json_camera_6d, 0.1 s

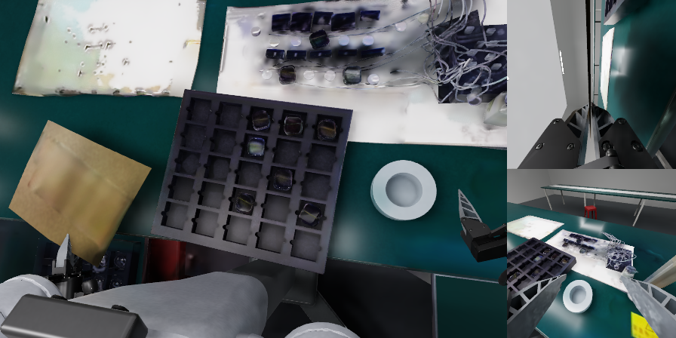R 333 25 497, -7 -66 74, 93 -30 -18, 82. L -441 165 848, -8 -98 18, 22 16 96, 2. Camera 879, -22 -16 -96
{"right": {"position": [0.333, 0.025, 0.497], "rotation": [-0.348, -0.683, -0.642, 0.935, -0.304, -0.183], "gripper": 0.082}, "left": {"position": [-0.441, 0.165, 0.848], "rotation": [0.972, -0.119, -0.202, 0.220, 0.163, 0.962], "gripper": 0.002}}

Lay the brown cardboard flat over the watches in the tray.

{"right": {"position": [0.333, 0.025, 0.497], "rotation": [-0.348, -0.683, -0.642, 0.935, -0.304, -0.183], "gripper": 0.082}, "left": {"position": [-0.437, 0.161, 0.840], "rotation": [0.973, -0.098, -0.207, 0.221, 0.164, 0.961], "gripper": 0.000}}
